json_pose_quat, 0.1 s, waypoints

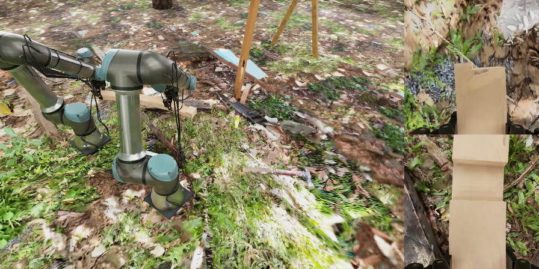R 458 80 144, 11 3 -99, -97 -22 -12, 59. L 274 531 141, 11 4 -99, 89 44 12, 51. Camera -418 -825 1040, 59 45 -67, 61 -79 0
{"right": {"position": [0.458, 0.080, 0.144], "rotation": [0.049, -0.779, 0.624, -0.034], "gripper": 0.059}, "left": {"position": [0.274, 0.531, 0.141], "rotation": [0.039, 0.526, 0.848, 0.046], "gripper": 0.051}}

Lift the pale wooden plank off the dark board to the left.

{"right": {"position": [0.432, 0.091, 0.145], "rotation": [0.050, -0.779, 0.624, -0.034], "gripper": 0.019}, "left": {"position": [0.261, 0.547, 0.141], "rotation": [0.040, 0.526, 0.848, 0.048], "gripper": 0.011}}
